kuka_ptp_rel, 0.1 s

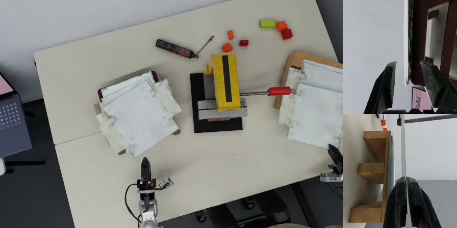R joints 34 -59 -15 -2 -35 -27 -29, 246 -295 129, 97 25 -1, 1 0 100, 2. L joints -22 61 0 43 39 -42 14, 372 344 155, 98 -19 1, 0 0 -100, 34. Camera 350 260 1261, 14 -4 -99, -26 -97 0

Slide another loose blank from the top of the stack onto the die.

R: PTP_REL {A1 -2.01, A2 -0.09, A3 1.31, A4 1.49, A5 -0.13, A6 0.23, A7 0.32}
R: GRIP(0.0)
L: GRIP(34.1)
